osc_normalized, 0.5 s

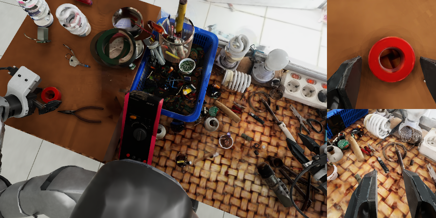R 286 -293 126, 61 63 -48, 71 -71 -2, 29. L 143 364 115, 53 -9 -84, -16 -99 1, 66. Camera 112 6 689, 20 8 -98, 38 -92 0

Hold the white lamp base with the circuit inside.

[0.000, 0.000, 0.000, 0.000, 0.000, 0.000, 0.25, -0.017, 0.003, 0.081, 0.000, 0.000, 0.000, -0.67]
